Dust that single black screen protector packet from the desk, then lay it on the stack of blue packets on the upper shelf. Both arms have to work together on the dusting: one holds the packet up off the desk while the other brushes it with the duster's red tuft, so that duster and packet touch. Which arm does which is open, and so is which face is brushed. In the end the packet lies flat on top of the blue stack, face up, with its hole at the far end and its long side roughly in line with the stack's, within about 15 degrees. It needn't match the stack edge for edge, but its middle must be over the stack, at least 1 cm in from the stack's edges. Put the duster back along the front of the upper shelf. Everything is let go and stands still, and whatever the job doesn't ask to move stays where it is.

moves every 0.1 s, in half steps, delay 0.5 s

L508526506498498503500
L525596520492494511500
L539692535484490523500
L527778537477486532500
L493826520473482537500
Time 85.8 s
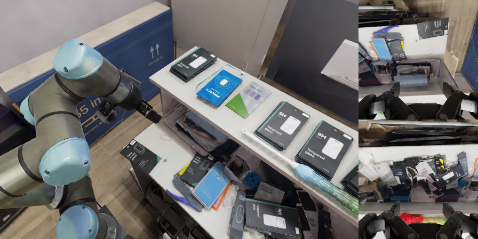C554 R602625230535588533430502571088 L475629355533589531431500572087

L479714505482488524500
L451704486482488524500
L427702472480486525500
L400736457477484532500
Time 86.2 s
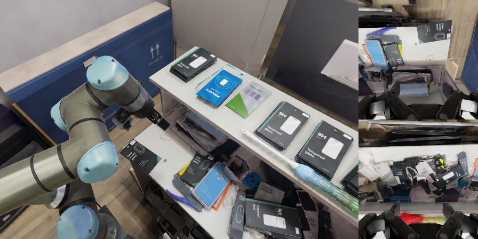C554 R602625230535588533430502571088 L481659360520595525427498568087

L424642465486490519500
L463562483494496508500
L491514496
hold
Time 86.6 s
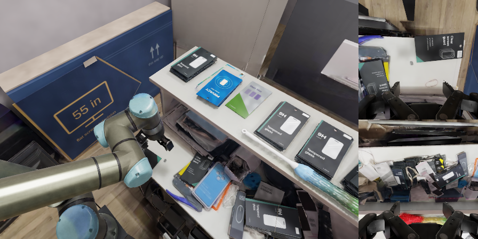C554 R602625230535588533430502571088 L472704358500599513422492562087

hold
hold
L495502494
L487504488
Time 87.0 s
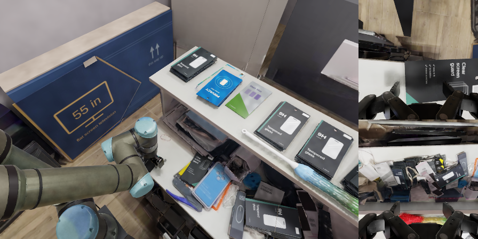C554 R602625230535588533430502571088 L463722354492599506420489559087

L485510487
L490512490
L495514494
L497514498
L498514499
L500512500
L497508500
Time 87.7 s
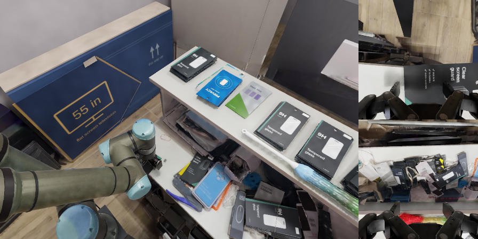C554 R602625230535588533430502571088 L461723352492599506420490559087

L495506504
L490504507
L486502509
L479500515
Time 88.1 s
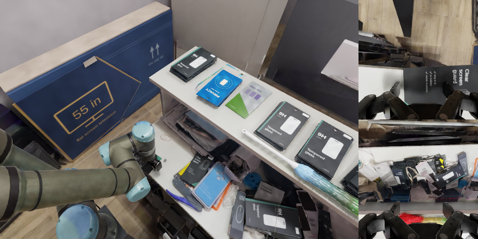C554 R602625230535588533430502571088 L460725352492599506420490559087

L475500517
L474500518
L478500516
L481500516
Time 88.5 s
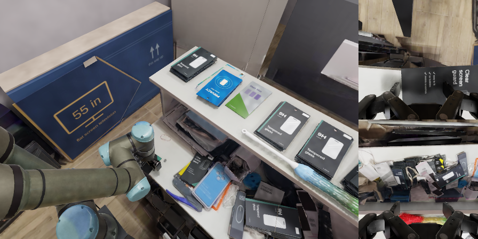C554 R602625230535588533430502571088 L459726353492599506420490559087

L482500514
L487500511
L490500507
L494498505
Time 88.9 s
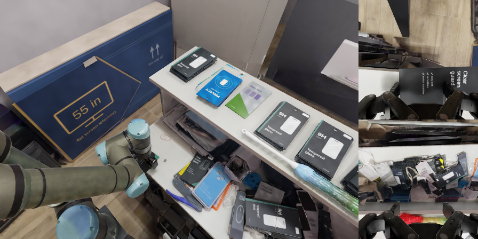C554 R602625230535588533430502571088 L455726355492599506420490559087

L496492505
L500488503
L502478501
L499472502
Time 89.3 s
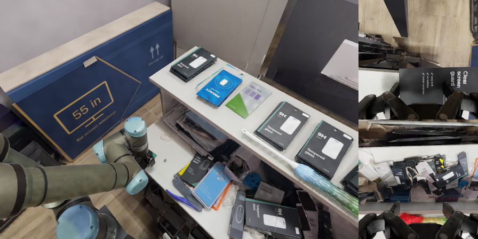C554 R602625230535588533430502571088 L452726357492599506420490559087

L499466502
L499468502
L499480502
L499490502
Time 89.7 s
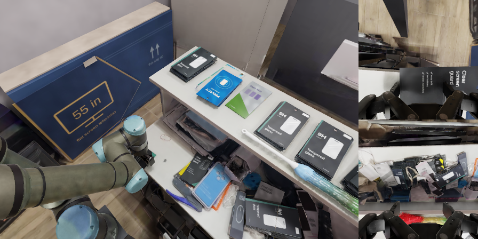C554 R602625230535588533430502571088 L452724358492599506420490559087

hold
hold
hold
hold
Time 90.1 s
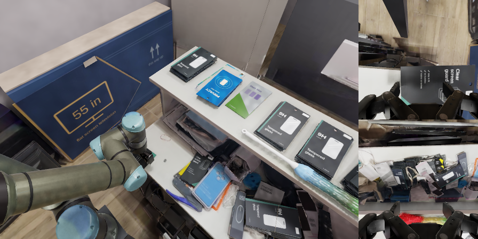C554 R602625230535588533430502571088 L452719358492599506420490559087

R502500511497492500463 L495498506496498495500
R502500524494482501463 L489498512493498490500
R504500532493476500464 L484498515489500487500
R504500532491476499480 L485498514489502487460
R504500532491478499494 L485498514489500487460
R504498532490478500500 L485498514491500486460
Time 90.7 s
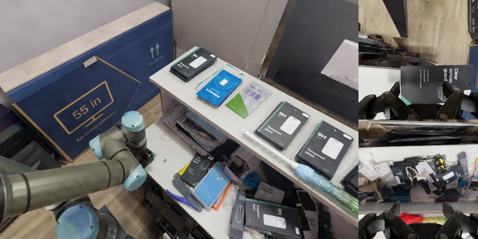C554 R602626230535588533429502571087 L451718358492600506420490559087

R504498532492478501500 L484498515491500486463
R504498532492476501500 L485496514489500485477
R504500532493476500500 L485496514488500486488
R502500531493478500500 L485498514489500487500
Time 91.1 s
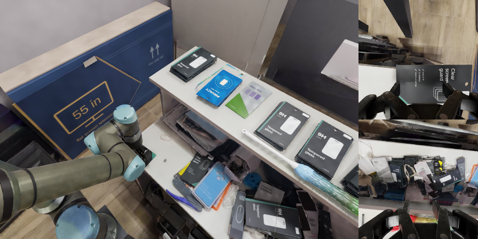C554 R602626236530590533419505559051 L448718361501600499420501559072

R502500531493478500500 L485498514489502487500
R504498532493478500500 L485498514489500487500
R504500532490476500500 L483498513488500486500
R504500532490476500500 L483498513491500486500
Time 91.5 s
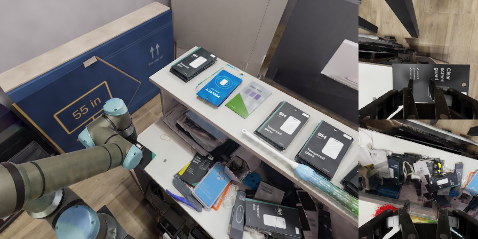C554 R603625242525591532412508546051 L446717363510599492420513559035

R502500531492476501500 L485498514491500486500
R502500531493478500500 L485498514491500486500
R504500532493478500500 L484498515488500486500
R504500532491478499500 L483498513488500486500
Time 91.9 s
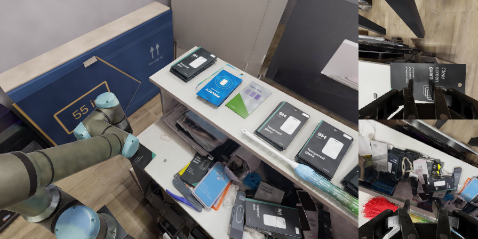C554 R603625247521593531406510533051 L443716366518597486422523558035

R504498532492476501500 L485498514489500487500
R502500531492476501500 L485498514491500486500
R504500532492476501500 L484498515491502486500
R504502532493478500500 L485498514488502486500
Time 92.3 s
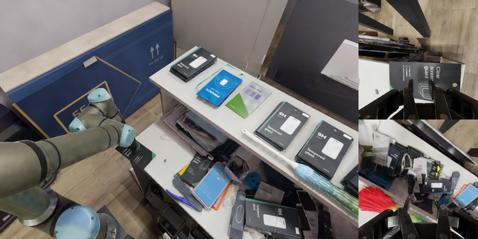C554 R604625253516594529402511518051 L440716369527594480424534556035

R504500532491478499500 L485498514488500486500
R502502531493478500500 L485496514489500487500
R502502531492476501500 L483496513491500486500
R504502532492476501500 L485498514491500486500
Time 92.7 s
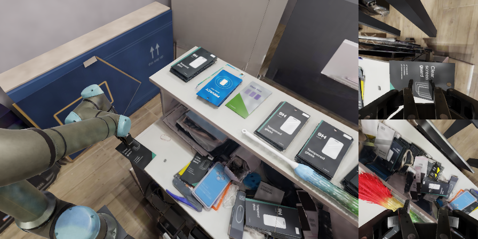C554 R604625259512596526401511503051 L437715372535590474428544554035

R505502531491476499500 L485498514488500486500
R503504530491478499500 L485498514489500487500
R502504531493478500500 L484496515488500486500
R502504531492478501500 L485498514491500486500
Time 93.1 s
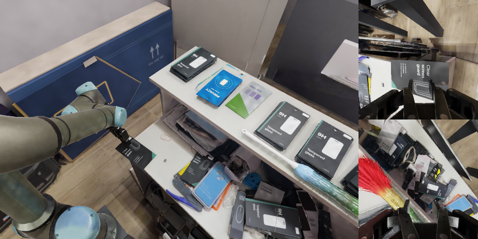C554 R605626265508597522401511488051 L434714374542585468432553551035

R504504532492476501500 L485498514489500485500
R504506532492476501500 L483500513491500486500
R504506532493476500500 L485500514489500487500
R503506530493478500500 L486504512489500487500
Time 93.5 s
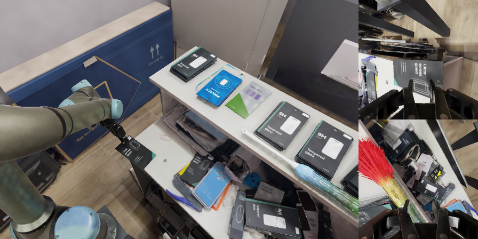C554 R606626270506598518404510473051 L431714377549578462437562547035

R503506530491478499500 L487506511489500487500
R502506528493480500500 L487508511489500487500
R502504521494486501500 L491504509493500490500
R503504517494488501500 L493506507494500491500
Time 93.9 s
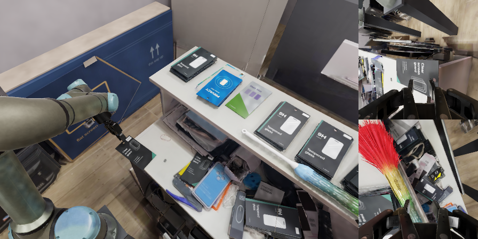C554 R606627276503599514409508459051 L428713379556571457444571543035

R503504517494486501500 L494508505494500491500
R500506520496484499500 L494512505493500493500
R502504518496486499500 L494510505493500493500
R503504517496488499500 L494510505495500494500
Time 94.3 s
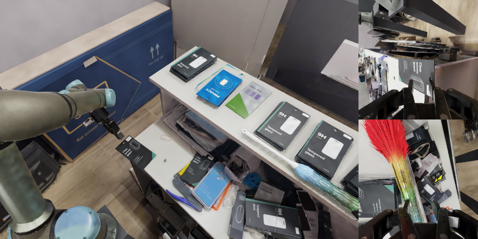C554 R607628281501600510415506448051 L426714381561564453449577538035

R502502511497492500500 L495506504496500495500
R500504510497492500500 L496506502496500495500
R500502510497492500500 L496506502496500495500
R501504513497492500500 L496508502496500495500
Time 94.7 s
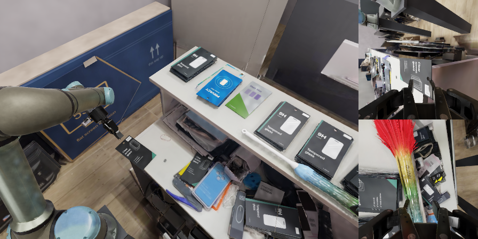C554 R607629284501600507420505440051 L425715382564559451453581536035

R502502511497492500500 L498508503495500496500
R500504510497494500500 L498506503495500496500
R501502508497494500500 L498506503
R500502507497494500500 L497504500498500496500
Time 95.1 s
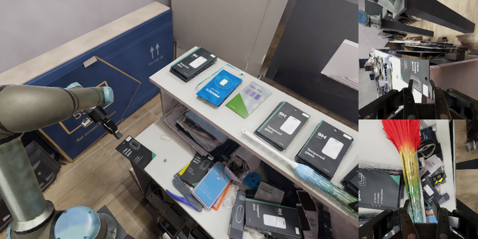C554 R607629286500600505423503436051 L424716383566555449456583534035

R501502508498494499500 L497506500
R500502507498494499500 L499504502498500496500
R503502507 L499504502
R501502506497496500500 L499504502498500496500
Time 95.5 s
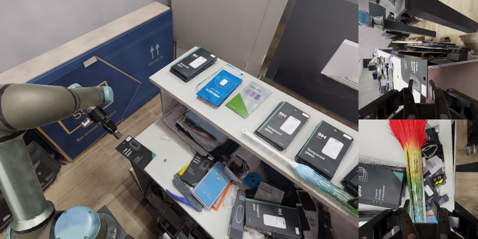C554 R608630288500600503426502433051 L423717384567553448458585532035

R501502506 L497504500
R498502506497496500500 L499504502497500498500
R501502506 L499504502
R501502506500494500500 L499506502497500498500
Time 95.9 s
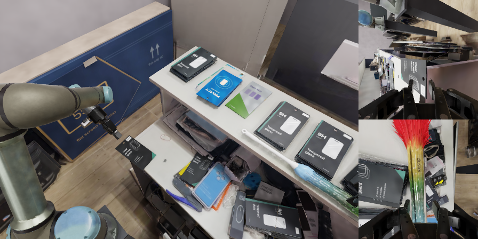C554 R608630289500600502428502430051 L423717384568551447460586531035

R501502506 L497504500
R500502507498494499500 L497504500498500496500
R500500507 L499504502
R501502506497496500500 L499504502497500498500
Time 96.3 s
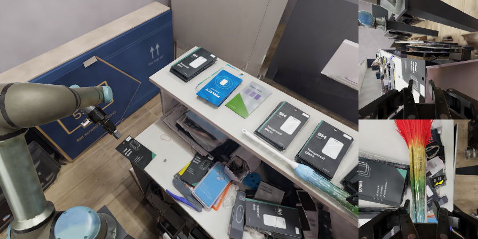C554 R608630290500600501429501429051 L423718384569550447461587530035

hold
hold
hold
hold
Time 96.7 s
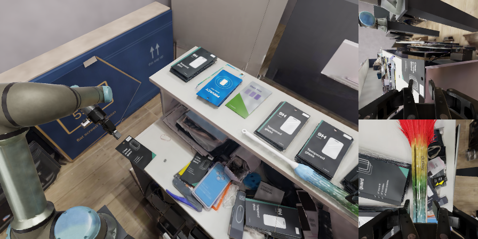C554 R608630291500600500432501427051 L422718384569548446462588530035

R500510503 L505508496491500486500
R500522503 L510512493480500473500
R500530503 L511516491471500464500
R500528500 L511514491473500466500
